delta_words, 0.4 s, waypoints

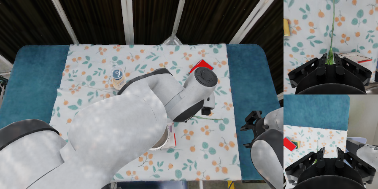R 362 606 92, 0 100 0, 1 0 -100, 44. L 178 766 223, -2 100 -3, -12 -3 -99, 24. Camera 843, 1 93 37, 100 -1 0

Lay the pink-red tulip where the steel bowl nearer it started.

R right 0 open 1 L right 18 down 17 away 10 tipaway 1 ccw 2 tipright 1 close 24
